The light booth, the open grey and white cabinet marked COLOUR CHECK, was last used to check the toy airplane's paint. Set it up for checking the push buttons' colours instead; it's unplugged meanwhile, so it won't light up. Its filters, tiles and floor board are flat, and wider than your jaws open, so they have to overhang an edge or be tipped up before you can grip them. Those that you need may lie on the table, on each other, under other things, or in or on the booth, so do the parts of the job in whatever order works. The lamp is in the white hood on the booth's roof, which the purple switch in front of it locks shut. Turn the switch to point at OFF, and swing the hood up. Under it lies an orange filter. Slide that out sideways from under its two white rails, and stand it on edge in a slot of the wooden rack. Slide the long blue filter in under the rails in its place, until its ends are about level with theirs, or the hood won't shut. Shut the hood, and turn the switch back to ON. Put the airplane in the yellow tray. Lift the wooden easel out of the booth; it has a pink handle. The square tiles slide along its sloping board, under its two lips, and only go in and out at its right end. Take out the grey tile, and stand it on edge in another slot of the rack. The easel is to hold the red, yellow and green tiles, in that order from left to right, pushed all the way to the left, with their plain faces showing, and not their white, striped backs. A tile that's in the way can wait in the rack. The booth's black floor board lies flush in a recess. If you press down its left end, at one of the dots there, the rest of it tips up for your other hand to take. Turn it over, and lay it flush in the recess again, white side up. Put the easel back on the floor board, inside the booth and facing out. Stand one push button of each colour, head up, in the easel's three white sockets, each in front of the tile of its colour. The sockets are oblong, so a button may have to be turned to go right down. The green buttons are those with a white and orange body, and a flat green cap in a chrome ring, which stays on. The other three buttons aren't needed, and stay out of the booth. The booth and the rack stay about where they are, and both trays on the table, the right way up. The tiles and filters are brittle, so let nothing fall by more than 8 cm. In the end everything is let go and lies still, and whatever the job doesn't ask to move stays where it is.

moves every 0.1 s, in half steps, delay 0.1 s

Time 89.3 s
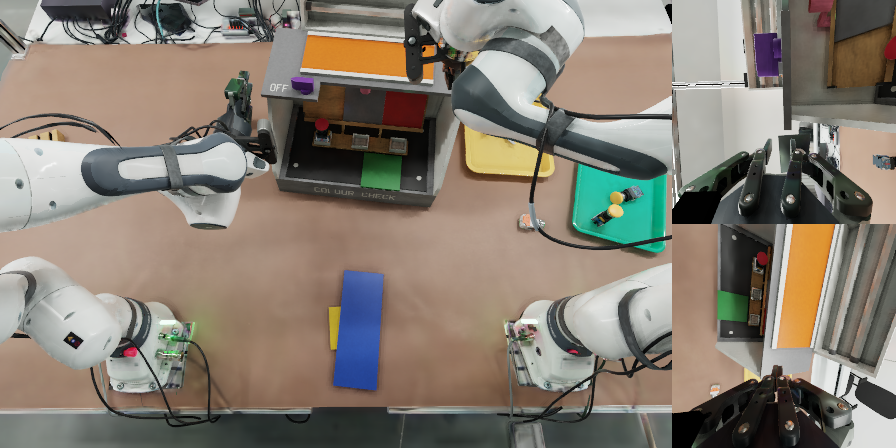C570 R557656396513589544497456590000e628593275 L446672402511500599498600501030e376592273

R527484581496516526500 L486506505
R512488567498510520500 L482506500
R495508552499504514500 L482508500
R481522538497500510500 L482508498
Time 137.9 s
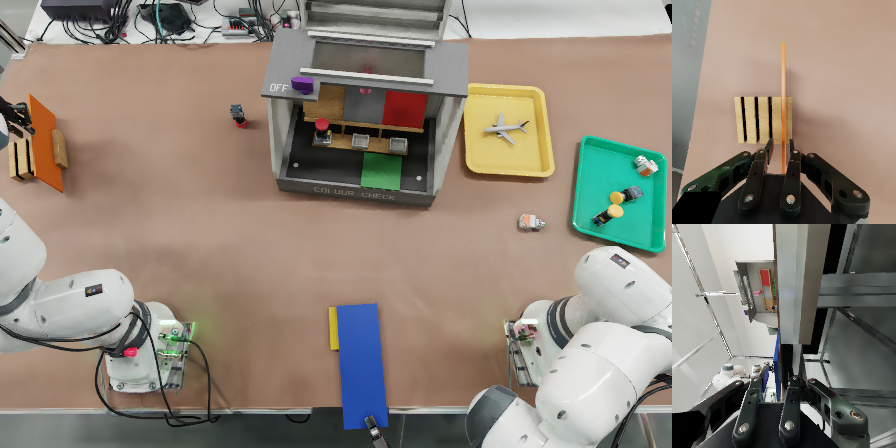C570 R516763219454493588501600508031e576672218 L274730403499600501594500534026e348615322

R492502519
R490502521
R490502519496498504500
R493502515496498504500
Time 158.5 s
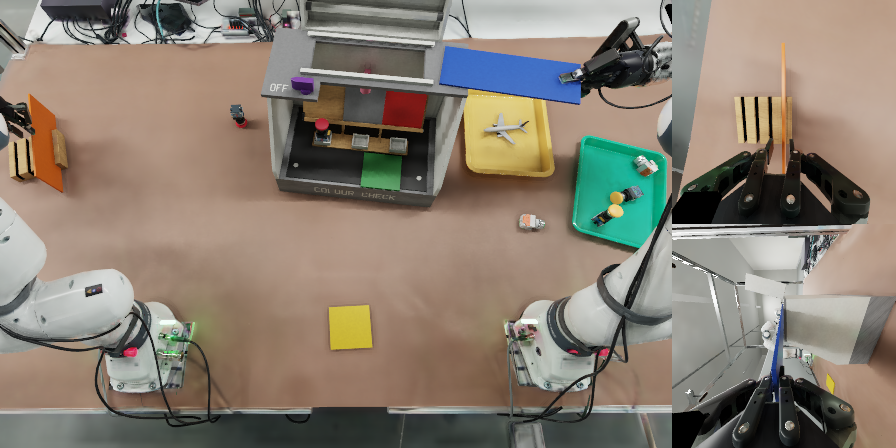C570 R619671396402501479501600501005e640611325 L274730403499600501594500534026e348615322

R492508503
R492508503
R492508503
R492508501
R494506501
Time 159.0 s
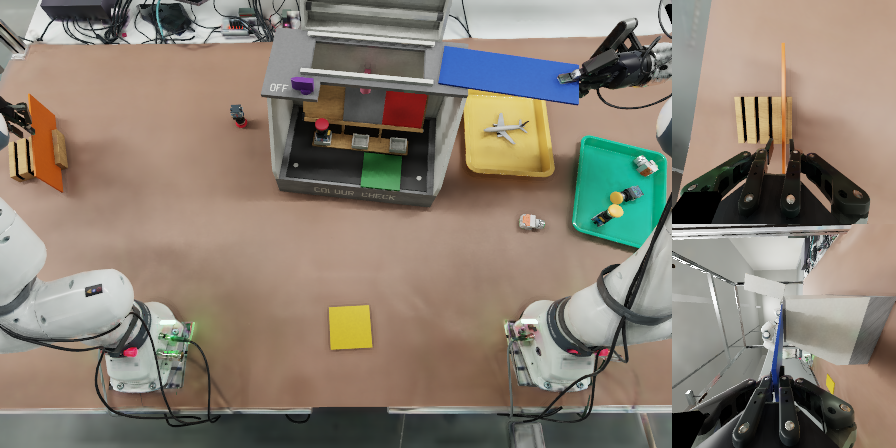C570 R618671396402501480501600501005e640611325 L274730403499600501594500534026e348615322

hold
hold
hold
R504498498
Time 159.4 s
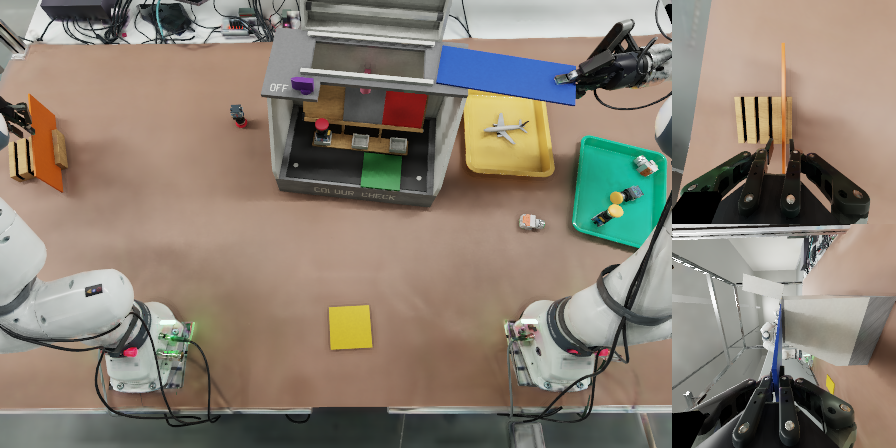C570 R618672396402501480501600500005e640611325 L274730403499600501594500534026e348615322

R504498498
hold
hold
hold
hold
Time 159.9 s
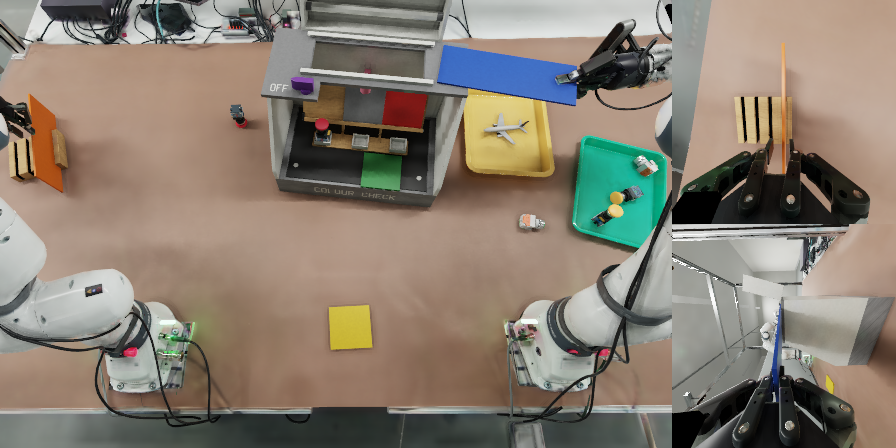C570 R618672396402501480501600500005e639611325 L274730403499600501594500534026e348615322

hold
R494498499
R490498499500500498495
R486498501500500496495
R482498500
R480498500499500494495
R480498500499500492495
R484498499499498494495
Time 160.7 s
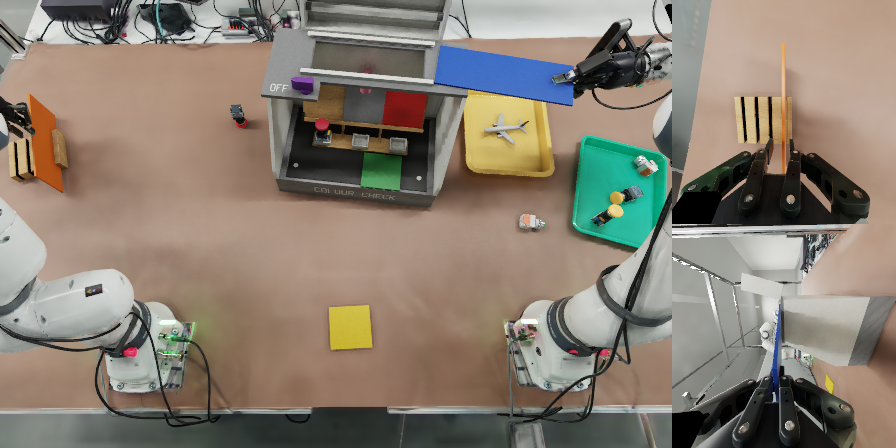C570 R616672396402502479502600501005e639610325 L274730403499600501594500534026e348615322

R488500495499498494495
R488502497498496496495
R490504503498496496495
R487504507498494496495
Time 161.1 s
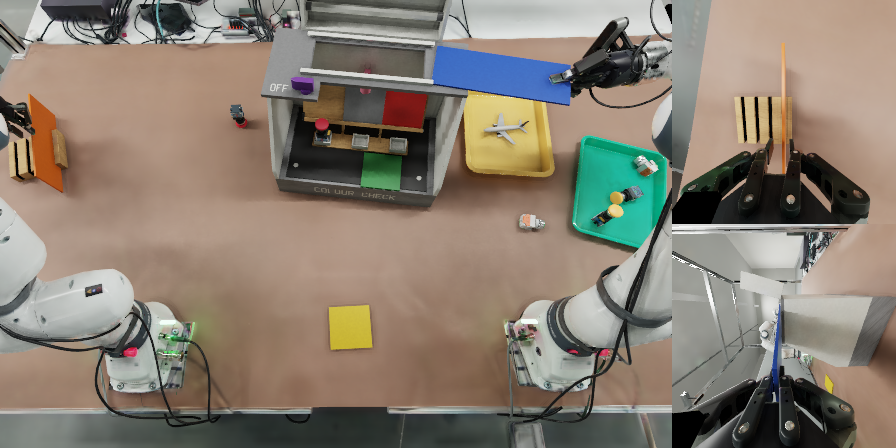C570 R615672396402502478502600501005e638610325 L274730403499600501594500534026e348615322

R485504511498492496495
R485506515498492498495
R486506519498490498495
R486506521498490498495
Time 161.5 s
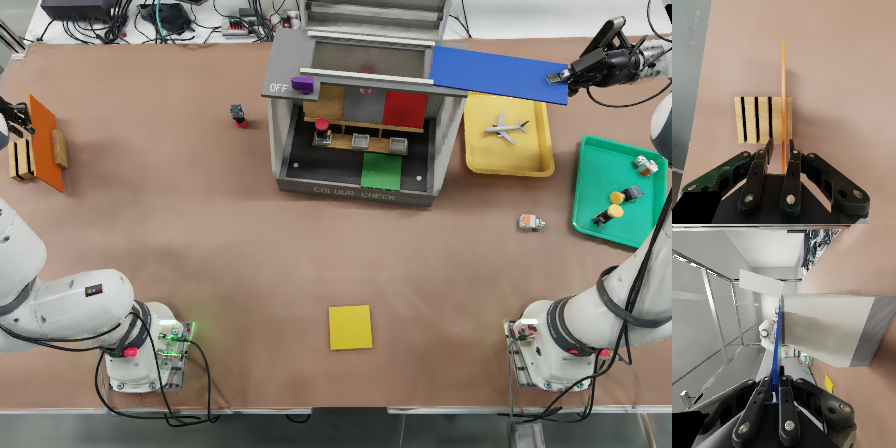C570 R613672397403503477502600502005e638611325 L274730403499600501594500534026e348615322

R486506523496490498495
R484506523496490498495
R484506523496490500495
R482508522498490500495
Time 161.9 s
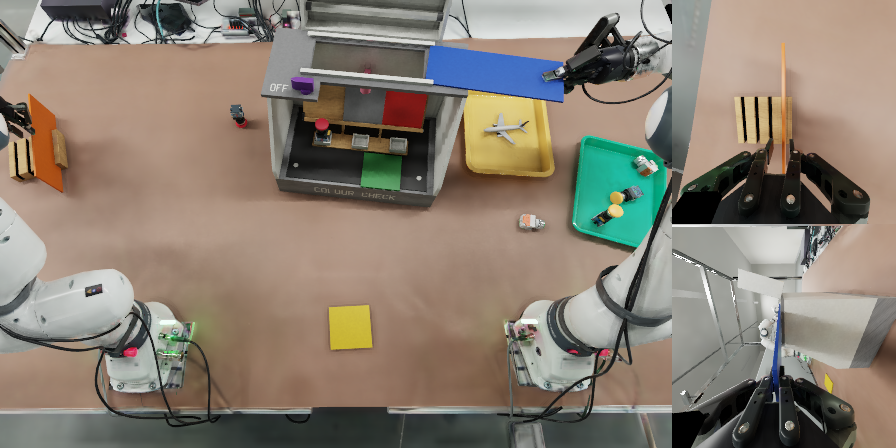C570 R611672399403502475502600502005e637612327 L274730403499600501594500534026e348615322

R480508520498490500495
R482506520498492500495
R482506520498492498495
R488504517498492498495
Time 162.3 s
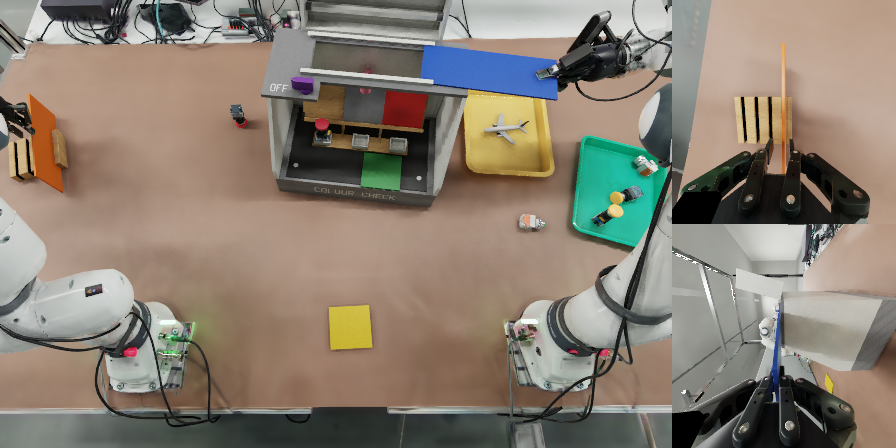C570 R608672400404502473501600502005e636613328 L274730403499600501594500534026e348615322

R488504517498492498495
R486504519498492498495
R486506517498494500495
R491506515498494500495
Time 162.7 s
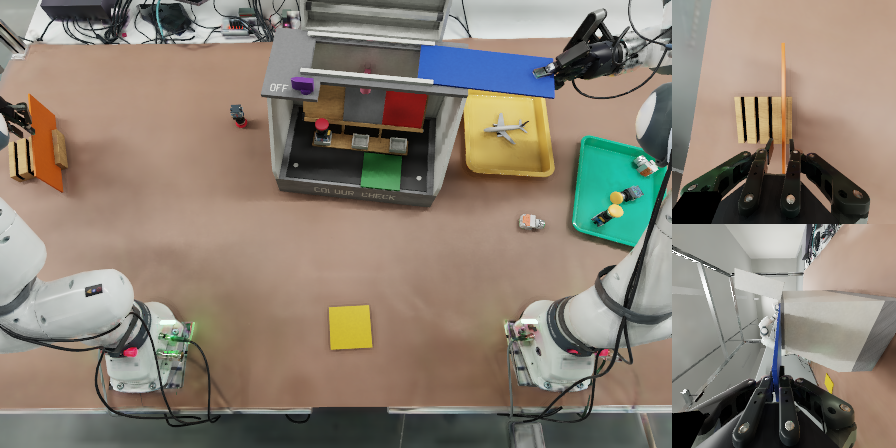C570 R607672401404502472501600502005e636614329 L274730403499600501594500534026e348615322

R493506513
R497504512
R499504510
R501504510
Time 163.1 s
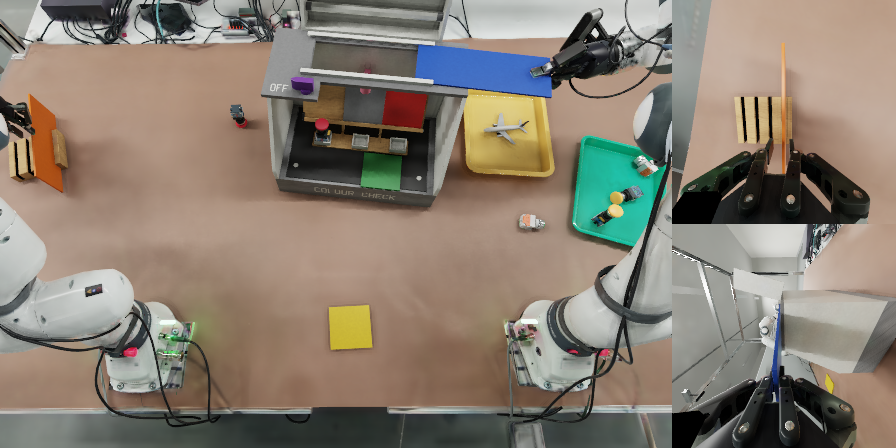C570 R606673402404501471501600502005e636615330 L274730403499600501594500534026e348615322

R501504508
R501504506
R504504504
R504504502
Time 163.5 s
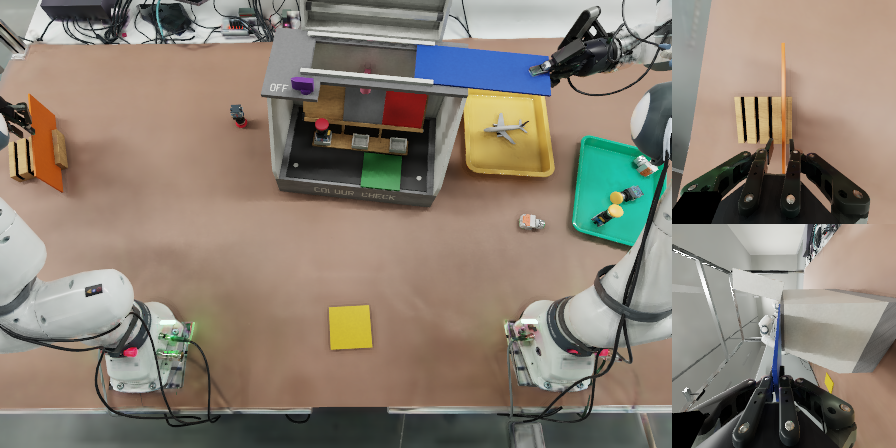C570 R605673403405501469501600501005e636616331 L274730403499600501594500534026e348615322

R504504500
R504502498
R504502498
R504502498
R504502498
R504502498
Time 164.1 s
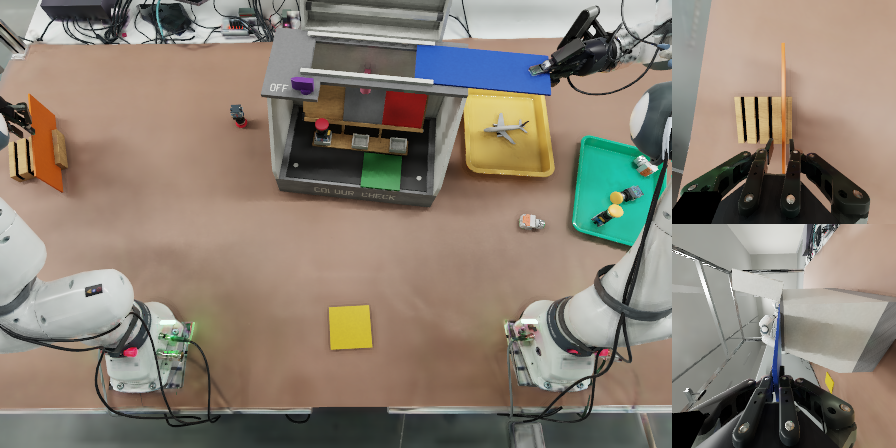C570 R606673403405501469501600501005e636616331 L274730403499600501594500534026e348615322

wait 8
R492502495
R484502495
R477502492
R469504491
R459504490
R451504490
R440502493
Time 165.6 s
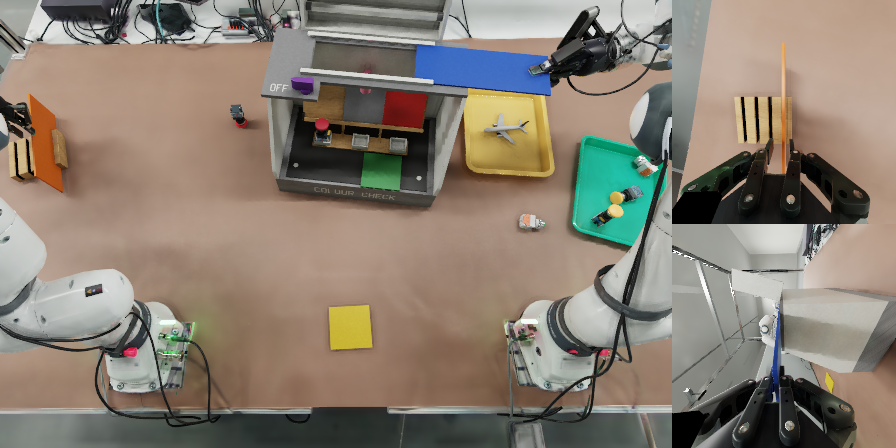C570 R605673403405501469501600501005e636616331 L274730403499600501594500534026e348615322

R434500494
R430500496
R428502498
R428502500
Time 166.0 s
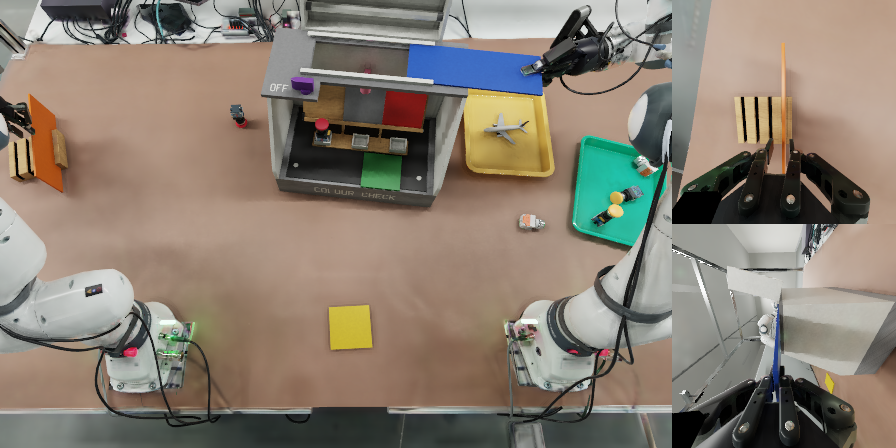C570 R599673403405502468502600501006e634615330 L274730403499600501594500534026e348615322

R430502500
R430502500
R432502500
R432502502
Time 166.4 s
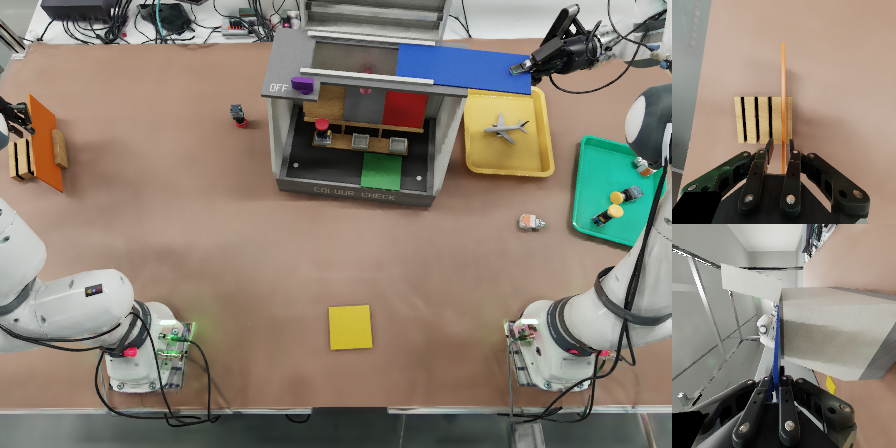C570 R594673404405502468502600501006e632614330 L274730403499600501594500534026e348615322

R432502502
R423502503
R419502503
R422502501
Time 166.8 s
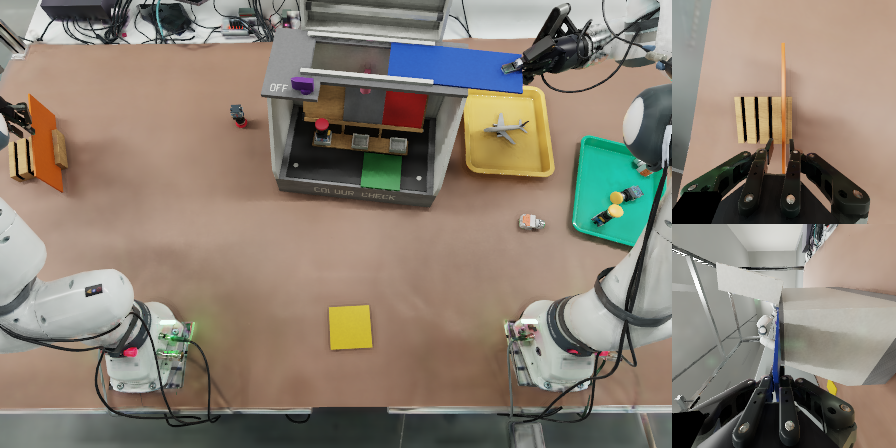C570 R588673405405503467502600501006e631614329 L274730403499600501594500534026e348615322

R428502500
R440502499
R446502499
R448502499
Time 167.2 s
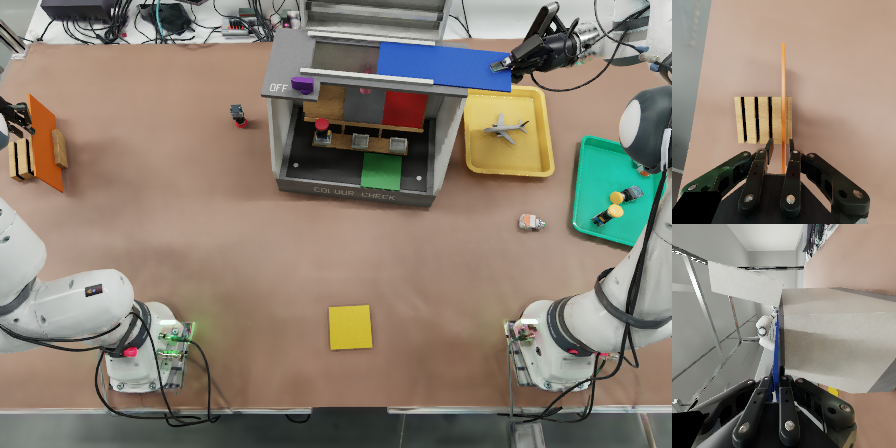C570 R583673405405502467502600501006e629614329 L274730403499600501594500534026e348615322

R450504500
R448504501
R450504502
R452504502
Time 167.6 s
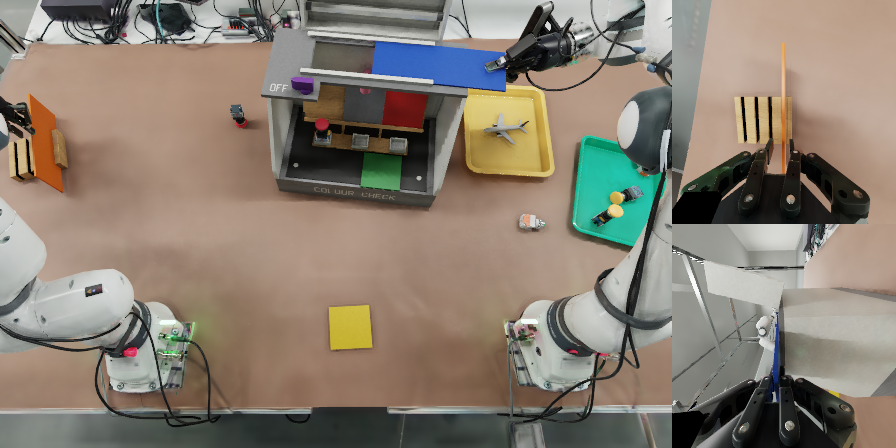C570 R581673406406502467502600501005e629614329 L274730403499600501594500534026e348615322

R458504500
R464504501
R468504499
R470502499
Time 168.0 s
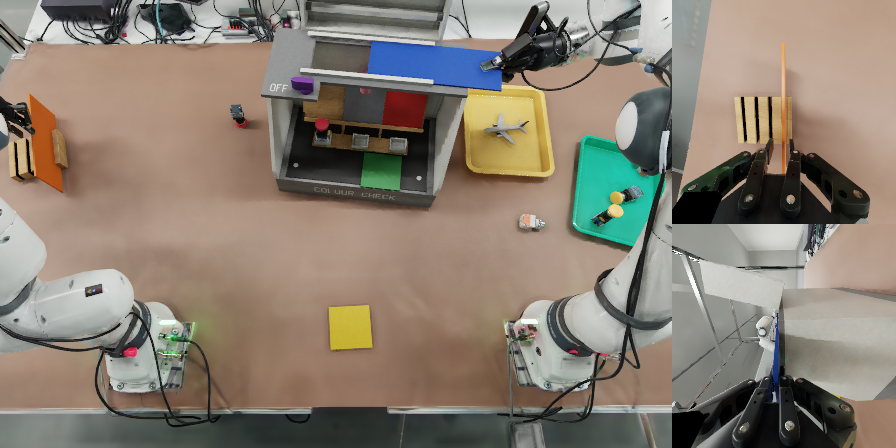C570 R579673406406502467502600501005e628614328 L274730403499600501594500534026e348615322

R470502499
R470502499
R474504500
R480504498
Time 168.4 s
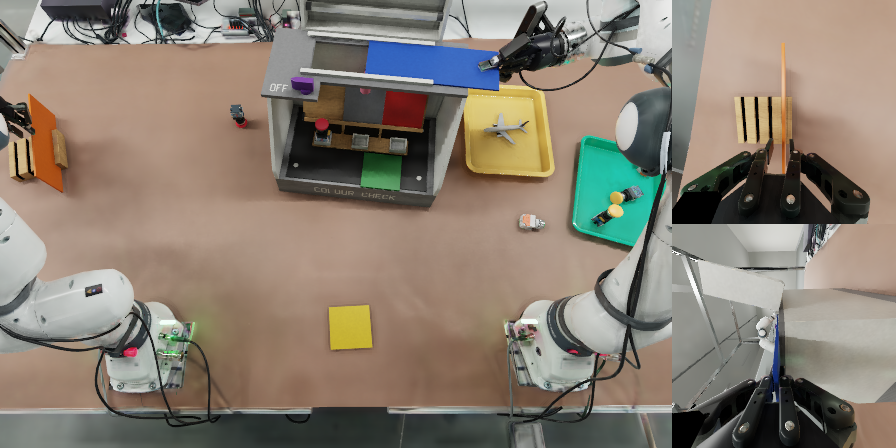C570 R577673406405502469502600501005e628613328 L274730403499600501594500534026e348615322

R486502497
R490504497
R490502497
R490502497
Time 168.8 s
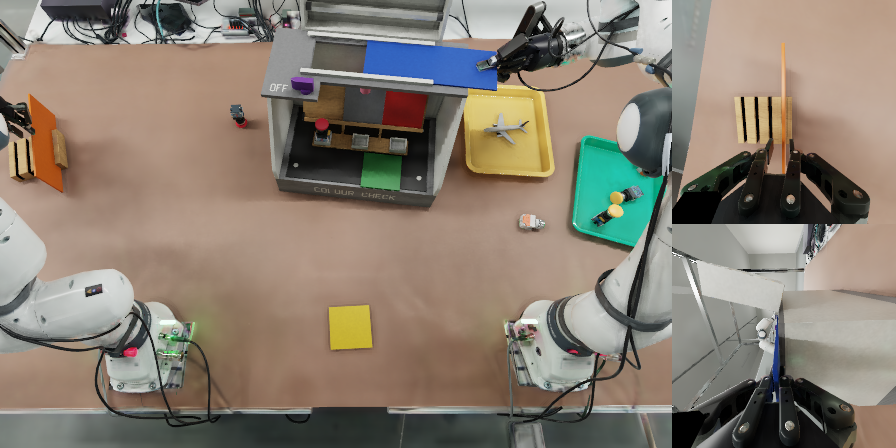C570 R577673406405502469502600501005e627613327 L274730403499600501594500534026e348615322

R490502497
R490502497
R490502497
R490502497
R490502497
R490502497
R490502497
R490502497500500500518
R490502497500500500518
R490502497500500500518
R495492491500498504507
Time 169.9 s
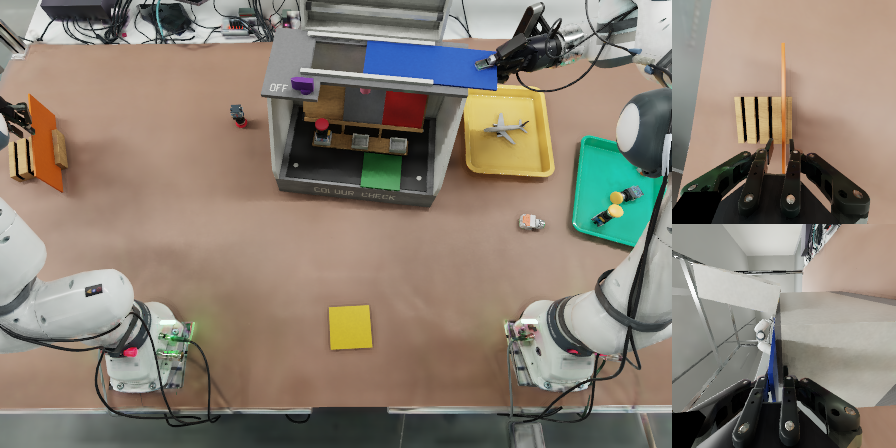C570 R575675407405504470504600500023e627613327 L274730403499600501594500534026e348615322

R503486492
R507486495
R509486495
R509486495
R508486497
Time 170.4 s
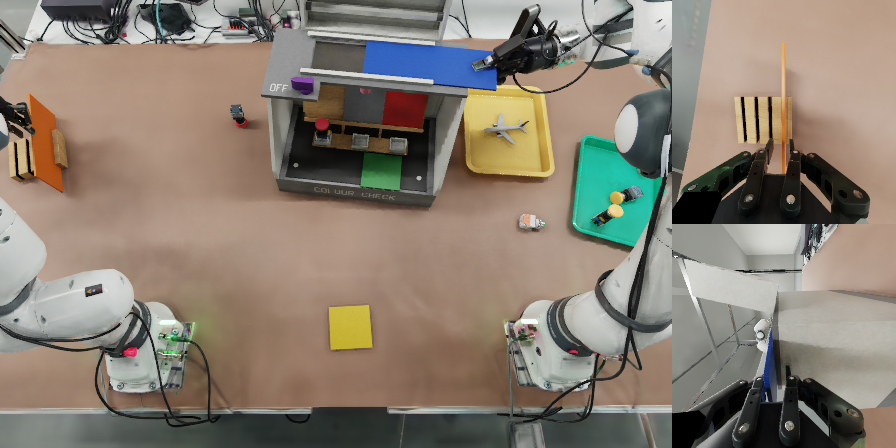C570 R574675406405503469503600500023e627613327 L274730403499600501594500534026e348615322

R508488499
R506492501
R529496509
R553498519
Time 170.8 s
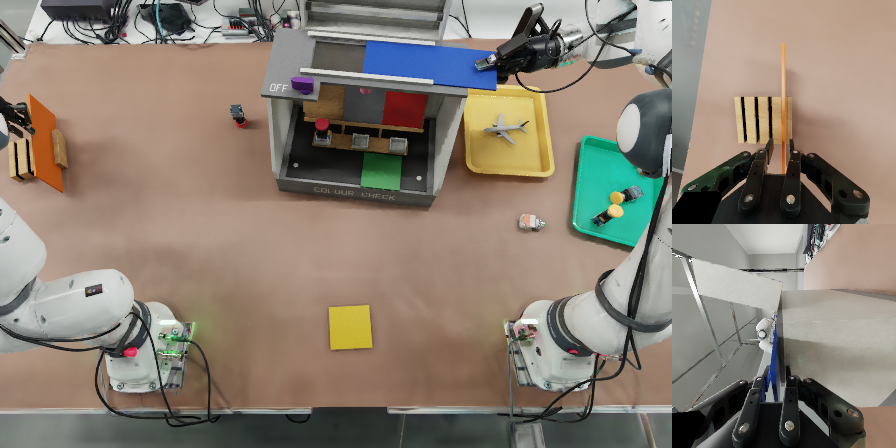C570 R576673406405502469502600500023e628613327 L274730403499600501594500534026e348615322

R572498525507496495500
R582500529511492489500
R562506522522482478500
R539512514531474469500
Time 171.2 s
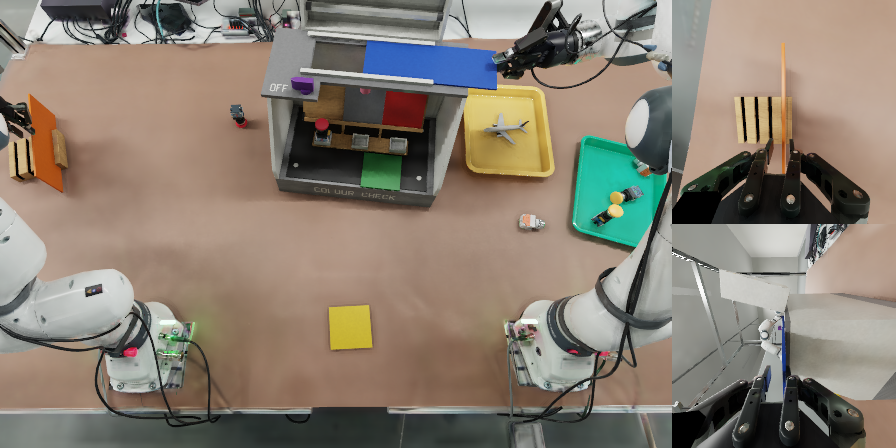C570 R588670408405506469504600507023e631613328 L274730403499600501594500534026e348615322

R517512508533470465494
R507508507535470463494
R505504507535472463492
R505494507533472465500
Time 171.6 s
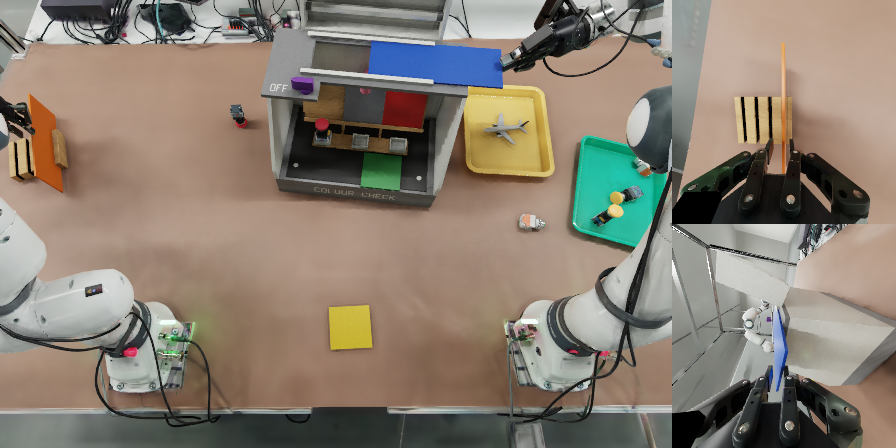C570 R589671407411524461516596522017e631613327 L274730403499600501594500534026e348615322

R507490507535474465495
R510484505537474463500
R510478503541474464495
R510472503542474462500
